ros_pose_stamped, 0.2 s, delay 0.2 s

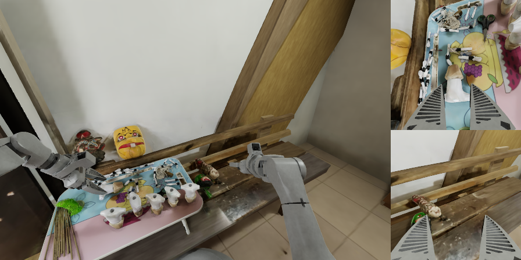R 508 -227 65, 76 0 -65, -1 -100 -1, 119. L 369 439 70, 35 -30 -89, -89 -40 -21, 60. Base. Camera -120 23 640, 87 0 -50, 0 -100 0
right_pose: {position: {x: 0.5080, y: -0.2266, z: 0.0652}, orientation: {x: -0.909, y: 0.007, z: -0.417, w: 0.001}}
right_gripper: {position: 0.1186}
left_pose: {position: {x: 0.3688, y: 0.4387, z: 0.0699}, orientation: {x: 0.804, y: -0.546, z: 0.234, w: 0.026}}
left_gripper: {position: 0.0601}
base: {forward: 0.0000, left: 0.0000, turn_left: 0.000}

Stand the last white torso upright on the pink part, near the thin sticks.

right_pose: {position: {x: 0.5079, y: -0.2267, z: 0.0655}, orientation: {x: -0.909, y: 0.007, z: -0.417, w: 0.001}}
left_pose: {position: {x: 0.3748, y: 0.4405, z: 0.0739}, orientation: {x: 0.803, y: -0.546, z: 0.236, w: 0.024}}
left_gripper: {position: 0.0598}
